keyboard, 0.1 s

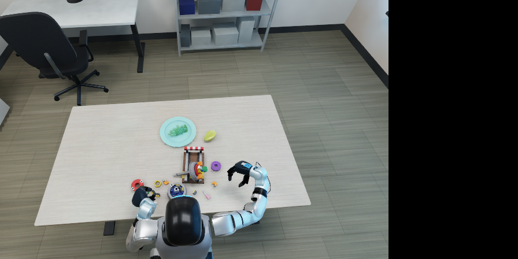R 198 1065 398, -48 57 -67, -81 1 59, 44, tips -56 55 113, -54 107 120, -62 49 36. L -236 1125 365, 39 82 41, -73 1 69, 19, tips 1 69 122, 1 96 129, 42 42 54. Camera 1215, -1 83 56, 100 1 0

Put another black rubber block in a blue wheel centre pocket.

R> z5 L> d12 w2 e3 x18
